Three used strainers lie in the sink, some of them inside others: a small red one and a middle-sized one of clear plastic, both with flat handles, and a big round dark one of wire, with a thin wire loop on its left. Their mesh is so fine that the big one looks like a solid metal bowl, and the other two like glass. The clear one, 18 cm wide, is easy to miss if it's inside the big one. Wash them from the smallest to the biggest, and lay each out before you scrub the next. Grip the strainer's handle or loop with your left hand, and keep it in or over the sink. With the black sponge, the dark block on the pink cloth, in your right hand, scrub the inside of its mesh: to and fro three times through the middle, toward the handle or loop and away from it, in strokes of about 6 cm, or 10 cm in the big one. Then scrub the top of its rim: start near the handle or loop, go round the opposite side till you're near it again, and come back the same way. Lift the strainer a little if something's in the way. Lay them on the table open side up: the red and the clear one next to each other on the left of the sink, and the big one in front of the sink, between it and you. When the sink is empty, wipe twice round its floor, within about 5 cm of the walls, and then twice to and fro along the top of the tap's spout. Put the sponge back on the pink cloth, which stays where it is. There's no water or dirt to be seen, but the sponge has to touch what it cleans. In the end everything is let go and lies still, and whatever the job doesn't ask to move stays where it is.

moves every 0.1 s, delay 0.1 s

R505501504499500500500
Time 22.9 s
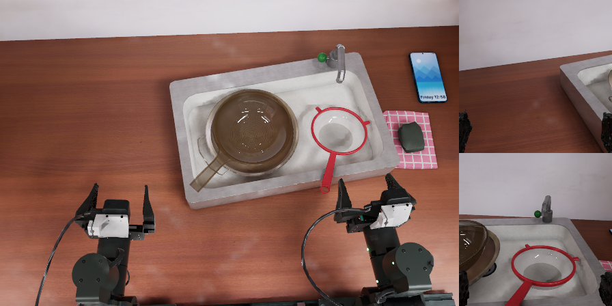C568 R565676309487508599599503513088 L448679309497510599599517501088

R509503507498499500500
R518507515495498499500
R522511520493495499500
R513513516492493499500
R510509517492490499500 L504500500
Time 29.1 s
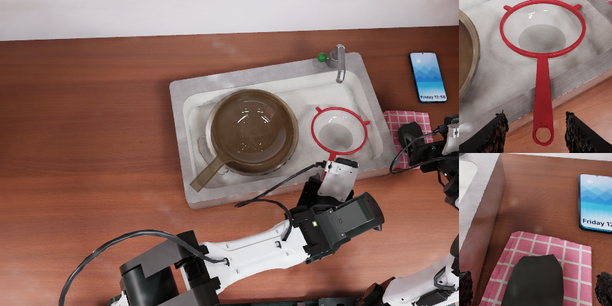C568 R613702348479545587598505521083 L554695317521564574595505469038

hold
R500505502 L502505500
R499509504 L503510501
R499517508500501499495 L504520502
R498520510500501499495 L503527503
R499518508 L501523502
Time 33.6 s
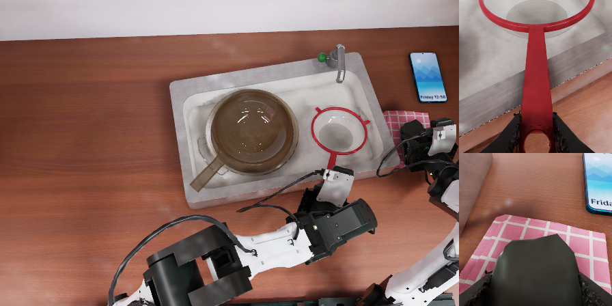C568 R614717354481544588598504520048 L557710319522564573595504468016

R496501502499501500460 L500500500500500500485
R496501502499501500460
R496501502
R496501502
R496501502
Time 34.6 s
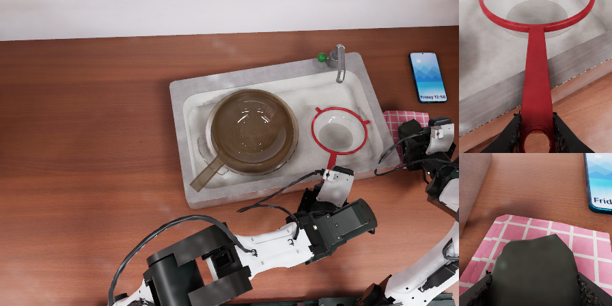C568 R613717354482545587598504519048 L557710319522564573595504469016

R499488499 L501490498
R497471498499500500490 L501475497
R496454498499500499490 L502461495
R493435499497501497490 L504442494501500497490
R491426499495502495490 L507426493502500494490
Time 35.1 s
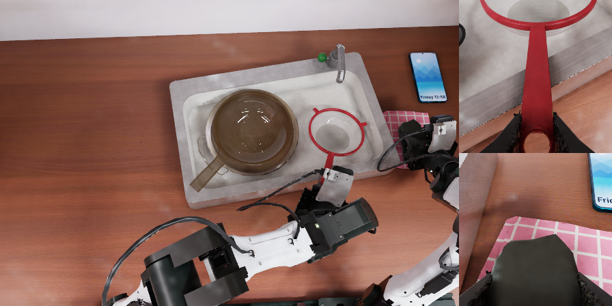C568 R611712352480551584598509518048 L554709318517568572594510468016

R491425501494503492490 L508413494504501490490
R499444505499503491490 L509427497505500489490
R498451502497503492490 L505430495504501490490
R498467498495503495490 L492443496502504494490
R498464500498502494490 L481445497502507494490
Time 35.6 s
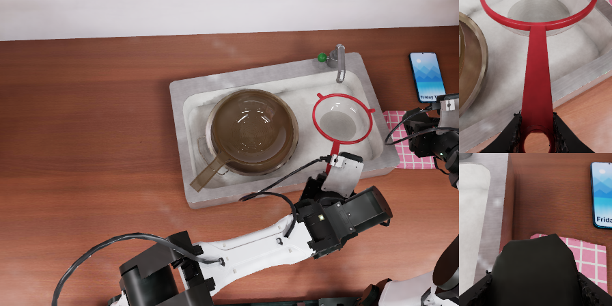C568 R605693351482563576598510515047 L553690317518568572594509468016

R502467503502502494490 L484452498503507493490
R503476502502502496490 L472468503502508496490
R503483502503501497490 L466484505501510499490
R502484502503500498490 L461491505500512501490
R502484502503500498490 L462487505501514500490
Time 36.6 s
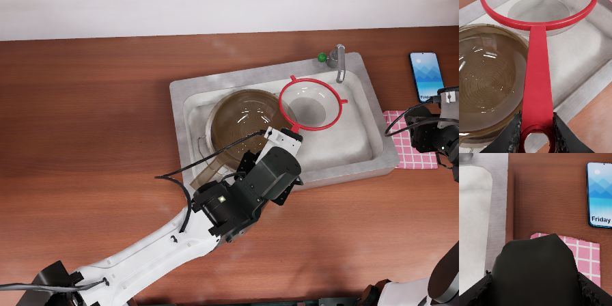C568 R604688351486566574599507512047 L526678323534568565586506449016

R501484502504499498490 L465490502501516498490
R501484502504499498490 L479487499502513498490
R501484502504499498490 L482487498502515498490
R501484502504499498490 L477491497501517498490
R501483502504499498490 L465493500501517499490
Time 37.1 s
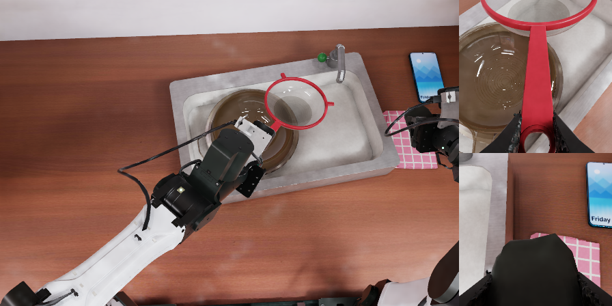C568 R604688351486566574599507512047 L513677326541568560579505439016

R501485502503499498490 L480490496502514498490
R496489502502500499490 L484490495502517498490
R492493501500501500490 L479491495501518498490
R488495500498502501490 L468490500502518498490
R492497499 L483485498504516497490
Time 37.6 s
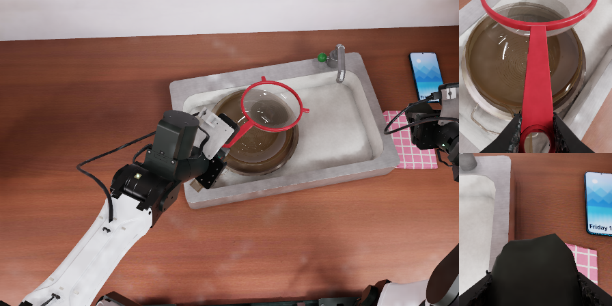C568 R603685352487564575599505513047 L497679329547572552572503431016

R484498498496504503490 L487484499506517496490
R474499498494507504490 L483486502506518496490
R472498499494507504490 L480487505506516496490
R470500497492510505490 L489496505506515496490
R469503495490512506490 L497504502506514496490
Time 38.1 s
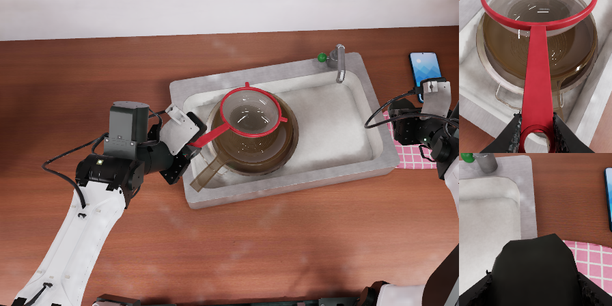C568 R592684353486568572599510510047 L484681330553572545563502423016

R464502497489512506490 L498511501505512497490
R465498498490514506490 L501523499504509497490
R466495501491515506490 L504533496502507497490
R467495501492515506490 L506538493500505497490
R467496502492515506490 L505533493499504497490
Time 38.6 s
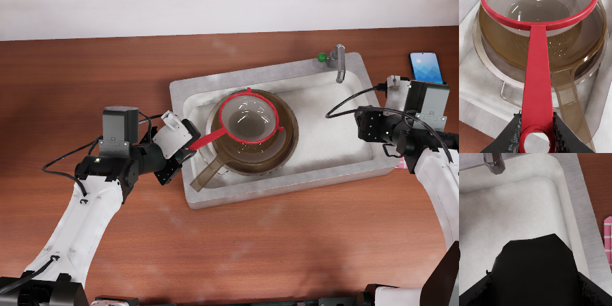C568 R574686352485578561598519499047 L482691332557569544556506417016

R467499501491515506490 L505528494499503497490
R466501502490515506490 L505524496500502497490
R466506502489515506490 L505517495499502497490
R465507503489515506490 L505511494498502497490
R465506503489515506490 L505505496500502497490
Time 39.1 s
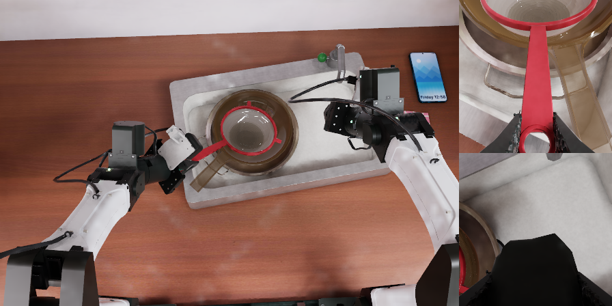C568 R557684352485584552595526485047 L482703331558569543555505417016

R464506502489515506490 L505502497500502497490
R463506503489515505490 L505501496499502497490
R463506502489515505490 L505499496499502497490
R463506503490515505490 L505499496500502497490
R462506503490514506490 L504499497500502497490
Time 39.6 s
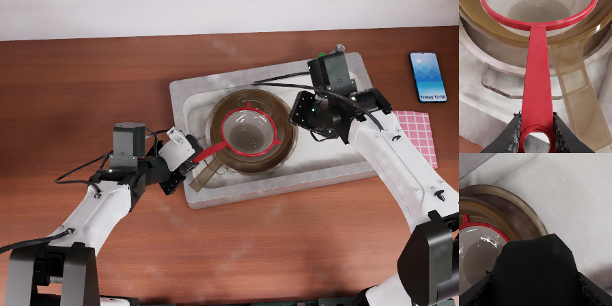C568 R539684353484590541590530469047 L482704331558569543555505417016

R462507503489514506490 L504499496499502497490
R462512503489514505490 L504499496499502497490
R461517504489513506490 L505498497499502497490
R470517503491511505490 L504498497499502497490
R479527506492509504490 L504498497500502497490
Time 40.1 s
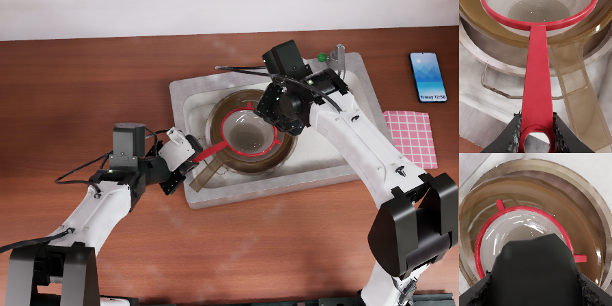C568 R523686355482593532583532454047 L482704331558569543555505417016

R486533508493507503490 L504498497500502498490
R491530507494505501490 L504499497499502498490
R495530506496503500490 L504498497500502498490
R498527507 L504498497500502498490
R501528506 L504498497499502498490
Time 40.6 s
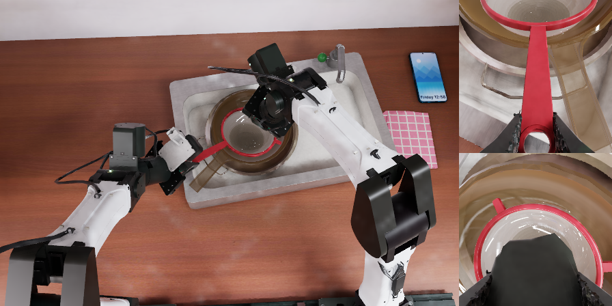C568 R519694359480593530577534447047 L482704331558569543555505417016

R504532499496500498490 L504498497499502498490
R507535495494500497490 L504498497500502498490
R508535494494500497490 L504498497500502497490
R508533495494500498490 L504498497499502498490
R508531494494500497490 L504498497499502498490
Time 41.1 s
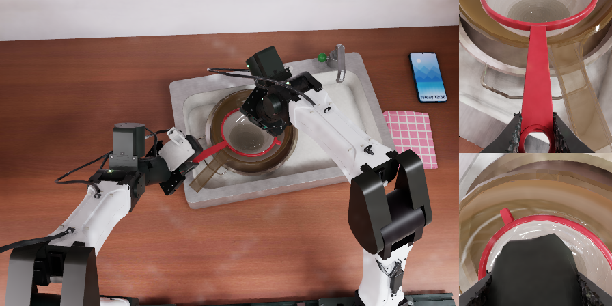C568 R518698360479593531577535447047 L482704331558569543555505417016

R508530494494500497490 L504498497500502497490
R509530495495500497490 L504498497499502497490
R509531495495500497490 L504498497499502498490
R509528494495500497490 L504498497
R510526493495500497490 L504498497
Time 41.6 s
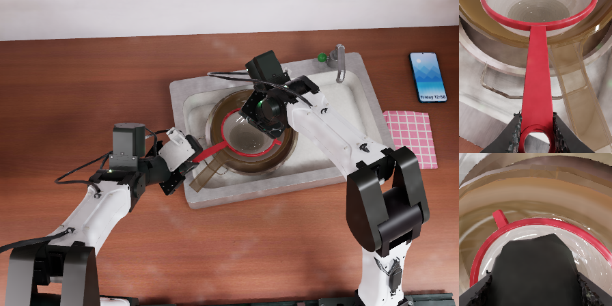C568 R517702360479593531577535447047 L482704331558569543555505417016

R510523494495500497490 L504498497
R509521494495500497490 L504498497
R509520495495500497490 L504498497
R509520495495500497490 L504498497
R509520495495500497490 L504498498
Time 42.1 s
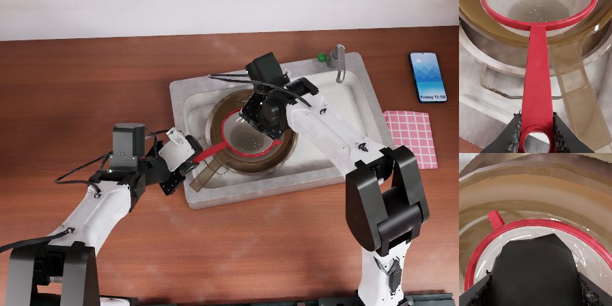C568 R518703360479593531577535447047 L482704331559569543555505416016

R509520495495500497490 L503498498
R509520495495500497490 L503498499
R508517495496500498490 L503498499
R506512496497500498490 L502498500
R504506498 L502498500
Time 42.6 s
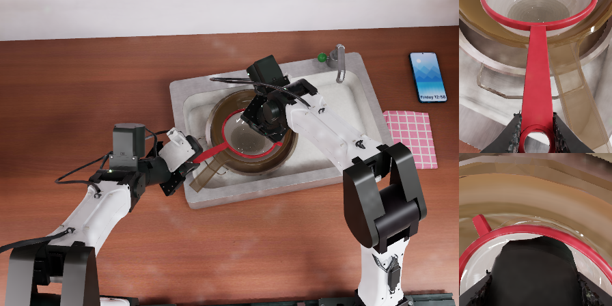C568 R519706359480594528578532446047 L482704331559569542554504416016

R504506498 L502498500
R504506498 L502498500
R504506498 L503498500
R504506498 L502498500
R504506498 L502498500
R504506498 L502498500
R504506498 L502498500
R504506498 L502498500
R503506498 L502498500
R503505498 L502498500
R503506498 L502498500
R503505498 L502499500
R503505498 L501499500
R503505498
R495504492
R487503485499502499490 L500500500
R476502478
R468500472
R460494467
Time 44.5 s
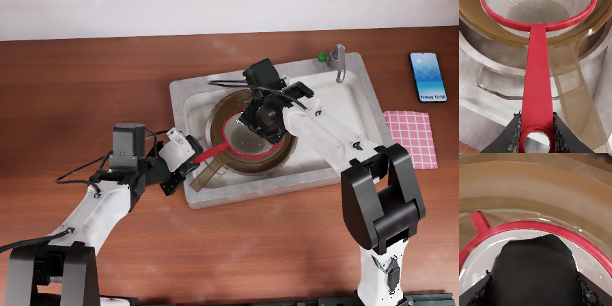C568 R517708357483594528578531445047 L483704331560568542554504416016

R458483473
R469476483501502503490
R473470488501501505490
R486480500502500506490
R498491511504500507490
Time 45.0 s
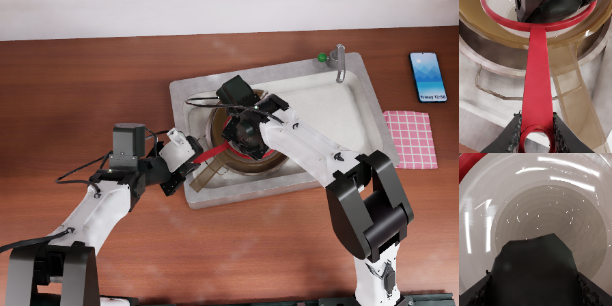C568 R509708349487596524579525444047 L483704330560568541553504415016

R499492511503500506490
R510494514502499505490
R520496518502499503490
R526491522502498503490
R528486523502498502490
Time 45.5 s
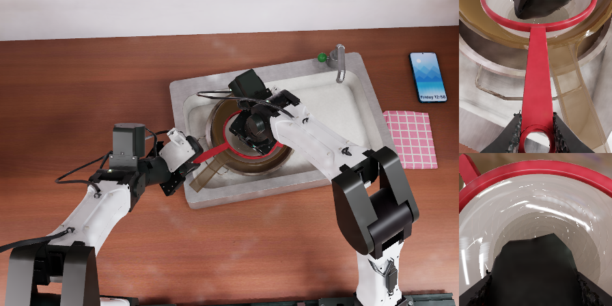C568 R514709353483595525577529443047 L483704330560568541553504415016

R518482518503497502490
R513479517505498500490
R499487508505499499490
R487494502506501498490
R476493494506501498490
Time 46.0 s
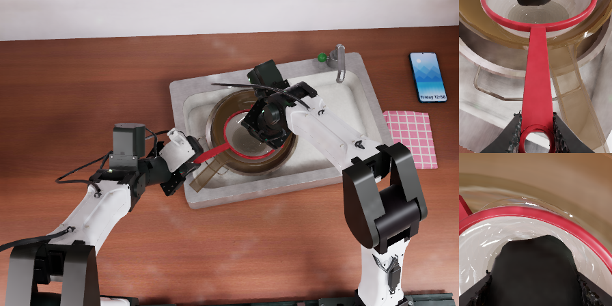C568 R519709355479595522577530444047 L483704330561568541553504415016

R468492487506502498490
R461487480504501499490
R459481478503502501490
R466475483502502503490
R468470486501501506490
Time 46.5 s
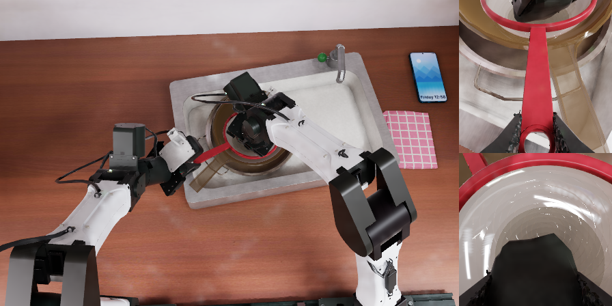C568 R511709351487596526579526444047 L483704330561568541553504415016

R483480499502500507490
R497491511503500507490
R499492510503499507490
R510495514502499505490
R519496518502498503490
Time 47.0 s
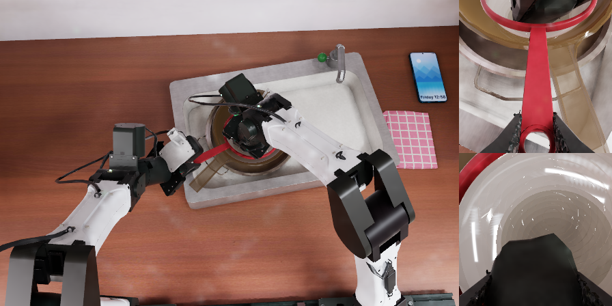C568 R510709350484595525577528443047 L483704330561568541553504415016

R529492522502499502490
R530487524502498502490
R518483518503497502490
R512479516504497500490
R499487508505499498490
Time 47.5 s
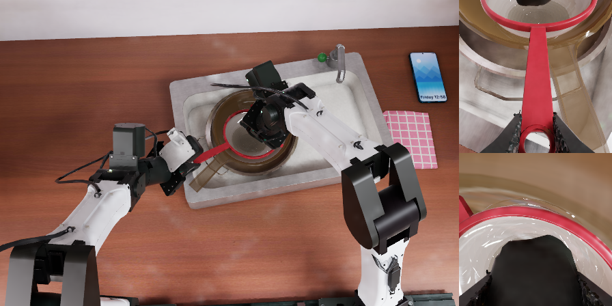C568 R518709356479595522577530444047 L483704330561568541553504415016

R487494502506501498490
R476494494506502498490
R468493487505502498490
R461487481504502500490
R459482479503502501490
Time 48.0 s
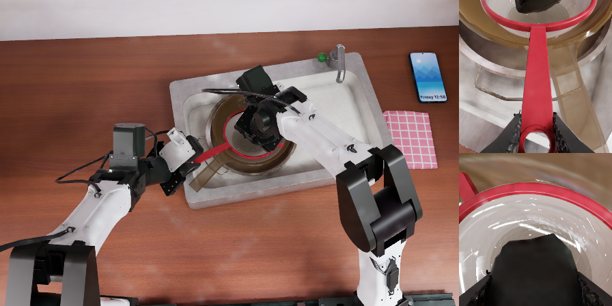C568 R514709353482595524578529445047 L483704331561568541553504416016

R468476484503502502490
R472470488502501505490
R486480500502500506490
R498490511503500507490
R499492510503500506490
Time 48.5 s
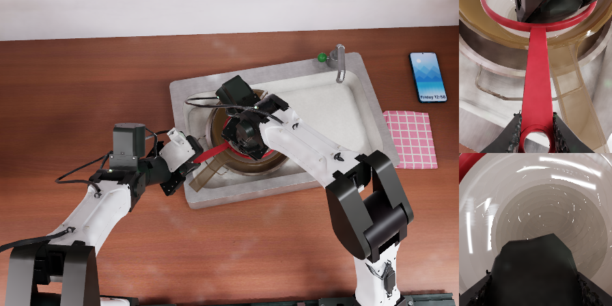C568 R509708349486596525578526444047 L483704331560568542553504416016

R506494512502499505490
R512494514502498503490
R516495515502498503490
R509494512503498502490
R504492509503498502490
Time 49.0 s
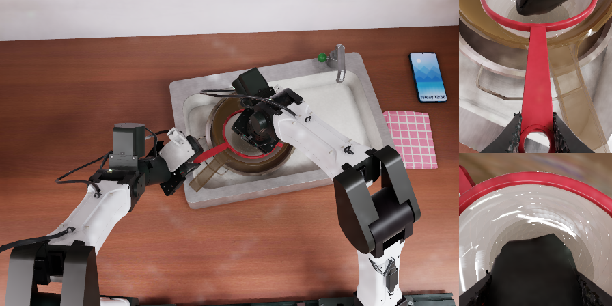C568 R515709354483595525577528443047 L483704331560568542553504416016

R503490508503498502490
R505489510503498502490
R505488510503499502490
R507487511503499501490
R509486513504500500490
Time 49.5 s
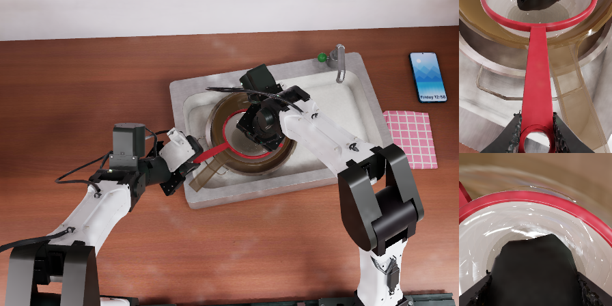C568 R516709354480595523578530444047 L483704331560568542554504416016

R511486515505501499490
R511485516505501498490
R510486515505502498490
R508487513505502498490
R505487512505501498490
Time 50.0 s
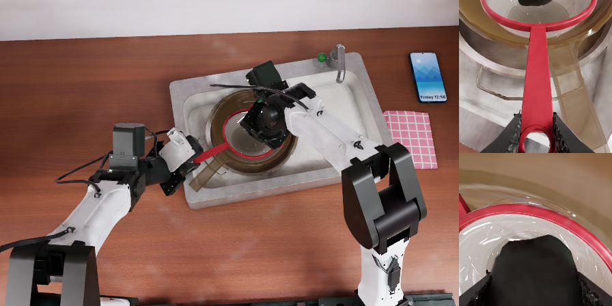C568 R518709356479595522578530445047 L483704331560568542554504416016

R504487512505501498490
R504487512505501498490
R504487512505502498490
R504487512505502498490
R504487512505502498490
R504487512505502498490
R504487512505502498490
R503488512505502499490
R503489511505502499490
R503490511505501499490
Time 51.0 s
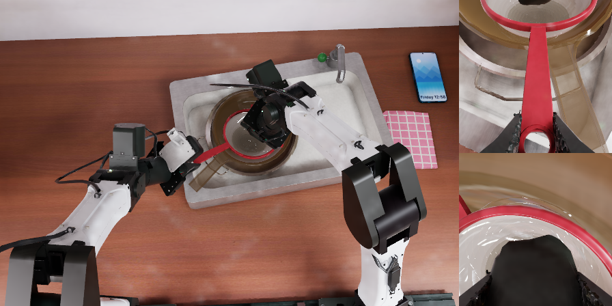C568 R519709355480596522578529445047 L483704330561568541553504415016

R503490511505501499490
R503490511505501499490
R503490511505501499490
R503490511505501499490
R503491510505501499490
R503492508504501499490
R503493507504501500490
R503493507504501500490
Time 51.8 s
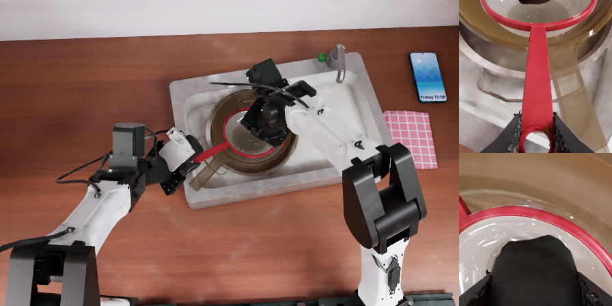C568 R519708356480595523578530445047 L483704331561568542554504416016

R503493507504501499490
R503493507504501499490
R503493507504502500490
R503493507504501500490
R503493507504501500490
R503493507504501500490
R499488504504501499490
R495483501504501499490
R489472496505497499490
R483462492506493498490
R481454490507486498490 L500498500
R480448488508480499490 L500496501501500499490
R477451482507475500490 L502488505505500496490
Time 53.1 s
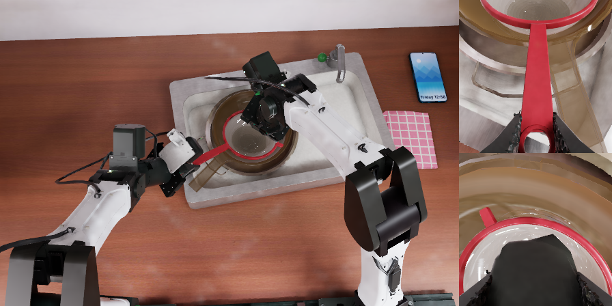C568 R520697358487595529583527451047 L483704330560569541554503416016

R474457477505471500490 L503483505506500493490
R474460475504470499490 L505480506508500490490
R475460475503469499490 L507477507509501488490
R474459476504468499490 L509479505507502488490
R474459476504468500490 L509481503504502489490
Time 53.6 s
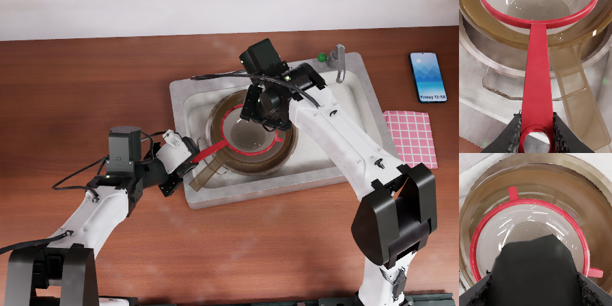C568 R517685355487594531595521477047 L482703331562564546555506417016

R473465474504468500490 L508483503503502491490
R473471473503468500490 L507484503503502493490
R473481470503468499490 L507485503503502494490
R473488469503468499490 L506485504503502494490
R474493467502468499490 L506486504504502494490
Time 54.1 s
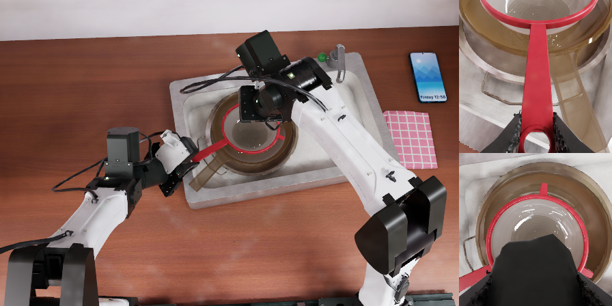C568 R512675351484593534599514509047 L482702331565561546555504417016

R476500465501468498490 L506486504504502494490
R476505464500468497490 L506486503503501495490
R476507464500468497490 L506487503503501495490
R476507464500468498490 L506486503503501495490
R477506464500469498490 L506486504503502495490
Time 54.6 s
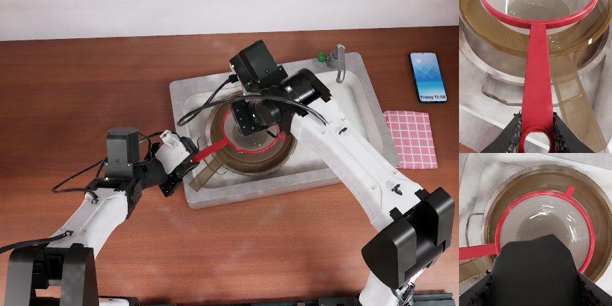C568 R508674346481592535591503541047 L483702331565561546555504417016

R478516465499472499490 L506485504503502495490
R478524467498476500490 L506485504503502495490
R482523468495481501490 L506485504503502495490
R483522470494486502490 L506485504503502495490
R483519473494490504490 L506485504503502495490
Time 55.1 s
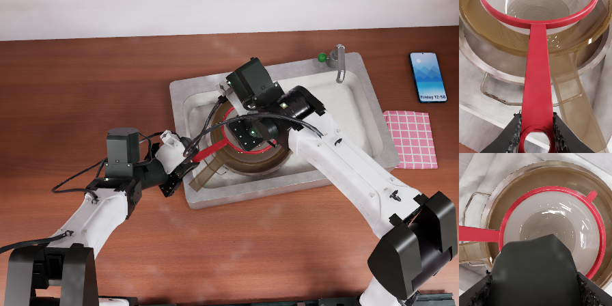C568 R506680342480591536580494560047 L483702331565560546555504417016

R483519473494491505490 L505486505503501496490
R484517472493492505490 L504487505504501497490
R484515472493492505490 L502489506504500498490
R483514473493493505490 L502492505503500499490
R483512473494493506490 L501493504
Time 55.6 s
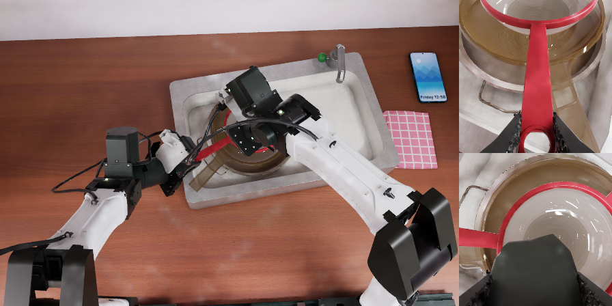C568 R506685341480591536578493562047 L484700331568558546554503416016

R483512473493493506490 L501494504
R484513473493493505490 L501494504
R483510473493493505490 L501494504
R484509473493493505490 L501494504
R484508473493493505490 L501494504
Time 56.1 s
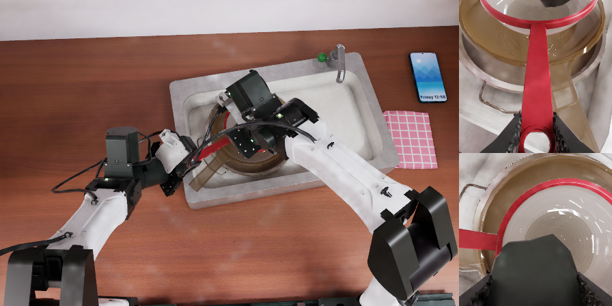C568 R506687341480591536578493562047 L484700331568558546554503416016

R484508473493493505490 L501494504
R484507474493493505490 L501494504
R483507474493493505490 L501495503
R483506474493493505490 L501497502
R483506474493493506490 L501498502
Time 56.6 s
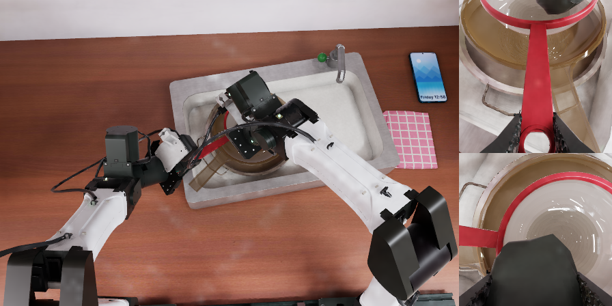C568 R506688341480591536578493562047 L484699331568557547555503416016

R483506474493493506490 L501498501
R483506474493493505490 L501498501
R483507474493493505490 L501498501
R483506474493493505490 L501499501
R483507474493493505490 L501499501
R483506474493493505490
R483506474493493505490
R483507474493493505490
R483506474493493505490
R483506474493493505490
R483506474493493505490
R483507474493493505490
R483506474493493505490
R486505477494494505490
R488504479494495505490
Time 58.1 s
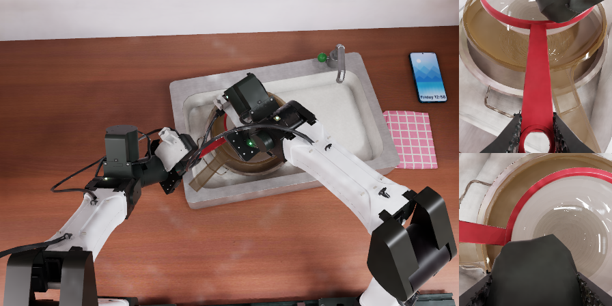C568 R505688340480591535577493563047 L484699332568557547555504416016

R488504479494495505490
R487504479494495505490
R487505479494495505490
R487499479494495505490
R488494479494495505490
R487484480494495505490
R486474482495495506490
R484478486497495507490
R482486487498495508490
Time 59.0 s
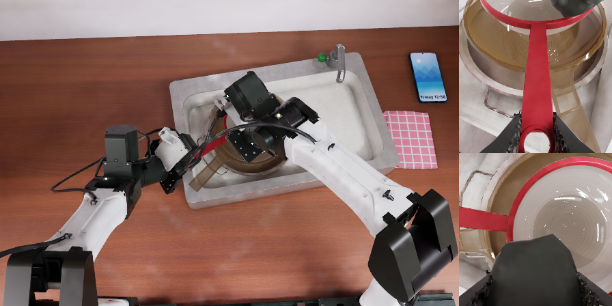C568 R506686338482593533577493563047 L484699332568556547555504416016

R484498486497495507490
R484503485496495507490
R484507484496495507490
R486511482495495506490
R487512480494495505490
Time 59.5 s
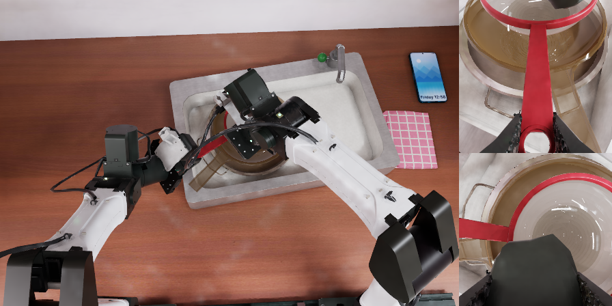C568 R505685340480591535577493563047 L484699332568556547555504416016

R487511481494495505490
R487512481494495505490
R487512481494495505490
R488511480494495505490
R488508481494495505490
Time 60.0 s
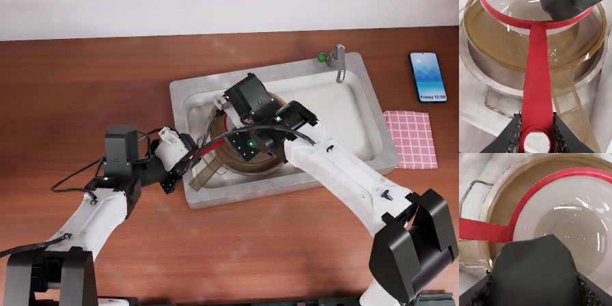C568 R505688340479591535577493563047 L484699332568556547555504416016

R488507481494495505490
R487505481494495505490
R487505481494495505490
R487505481494495505490
R487505481494495505490
R487505481494495505490
R488505482494495505490
